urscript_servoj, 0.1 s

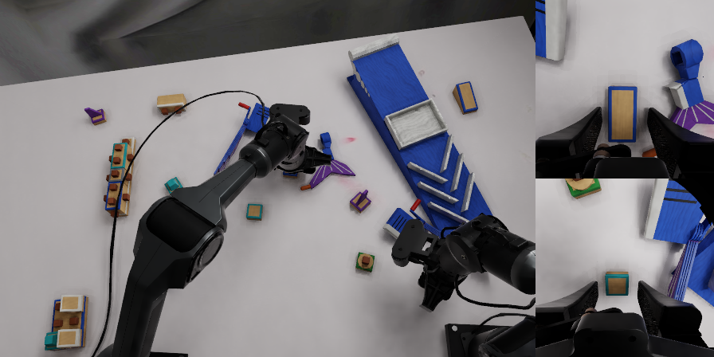R joints 22 73 -22 -1 41 -29, 139 -239 41, 0 1 -100, 79 -61 0, 48. L joints -33 137 -104 7 50 -30, 408 -5 18, 25 -6 -97, -24 -97 0, 54. Camera -4 -1 843, 42 6 -91, -8 -99 -10
servoj([0.3917, 1.2743, -0.3846, -0.0191, 0.7226, -0.4980]) # right
rq_move(133) # right
servoj([-0.5718, 2.3831, -1.8101, 0.1233, 0.8800, -0.5189]) # left
rq_move(118) # left

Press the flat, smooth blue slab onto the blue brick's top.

servoj([-0.5663, 2.3822, -1.8092, 0.1081, 0.8784, -0.5069]) # left
rq_move(226) # left
